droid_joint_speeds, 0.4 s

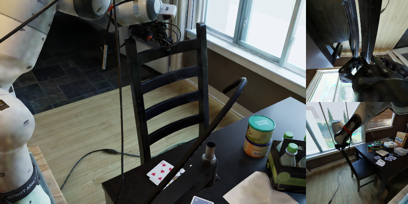R joints 18 39 12 -85 -25 143 46, 725 346 207, 38 4 -92, 3 100 5, 30. Camera 12 -609 738, 46 69 -56, 83 -56 0

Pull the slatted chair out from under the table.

[0.05, 0.06, -0.02, 0.07, -0.02, -0.04, 0.02, 1.00]
